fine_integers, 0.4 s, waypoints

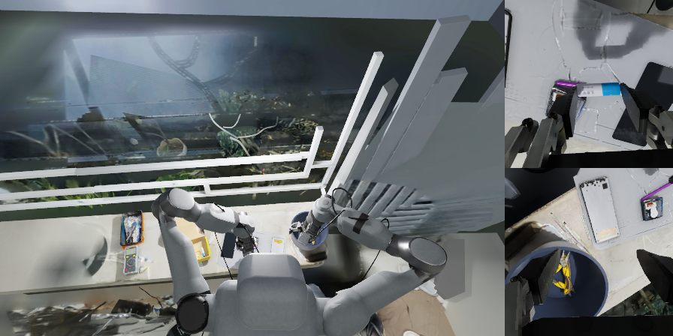R 364 -165 222, 0 24 -97, 37 90 22, 78. L 344 80 77, 1 -2 -100, -27 96 -2, 43. Camera -83 39 1470, 56 2 -83, 4 -100 1
36420,-16537,22163,-5766,-30173,-3654,7814,34350,7975,7735,-4323,31058,-303,4312

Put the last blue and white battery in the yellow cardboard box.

36397,-14630,20868,-7104,-29810,-3613,7438,34901,13076,9287,-4688,31015,-332,0
